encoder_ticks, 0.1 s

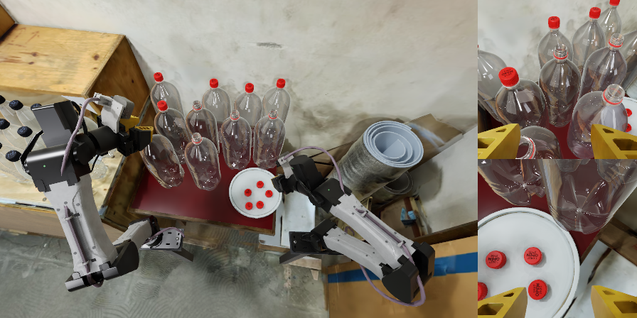R joints 37 49 37 -37 4 4, 210 -161 150, 56 35 -75, 53 -85 0, 43. L joints 18 60 97 -77 46 29, 221 259 426, 74 -50 -45, -55 -83 2, 50. Camera -145 -4 913, 49 0 -87, 2 -100 1
2472,2610,2471,1628,2089,2091,43,2257,2727,3153,1170,2567,2382,50

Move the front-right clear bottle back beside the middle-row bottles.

2472,2610,2471,1628,2089,2091,44,2255,2728,3165,1171,2568,2378,50
